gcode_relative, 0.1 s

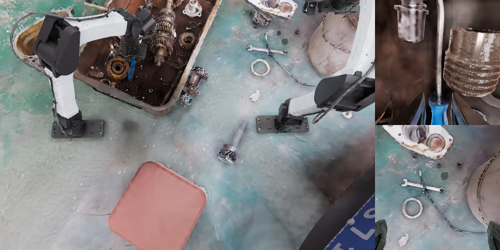R 279 -444 307, 46 1 -89, 1 -100 -1, 98. L 296 191 22, 7 17 -98, -16 -97 -18, 28. Camera -240 -30 894, 27 0 -96, -2 -100 -1

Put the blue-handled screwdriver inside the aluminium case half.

T2 G91 G1 X-0.4 Y0.5 Z0.1 A0.0 B0.0 C0.0 S27.9
